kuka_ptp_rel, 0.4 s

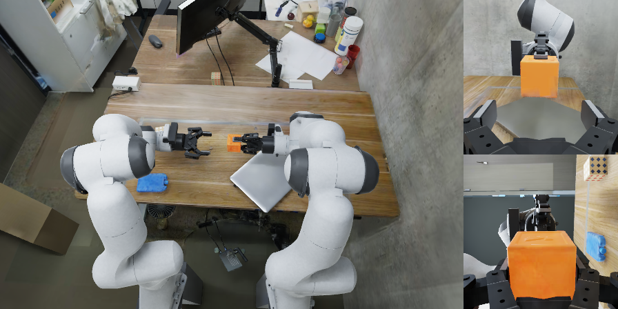R joints -1 23 -2 -128 89 90 -106, 505 -19 218, 2 100 -2, 0 -2 -100, 51. L joints 13 25 -2 -126 -79 87 105, 506 95 210, 2 -100 -4, -100 -2 1, 85. Camera -118 -31 1207, 50 3 -87, 5 -100 0

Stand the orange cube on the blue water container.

R: PTP_REL {A1 -0.04, A2 0.23, A3 0.20, A4 0.11, A5 0.35, A6 -0.18, A7 0.10}
R: GRIP(11.3)
L: PTP_REL {A1 0.43, A2 0.24, A3 -0.45, A4 0.04, A5 -0.18, A6 -0.09, A7 0.56}
L: GRIP(85.0)
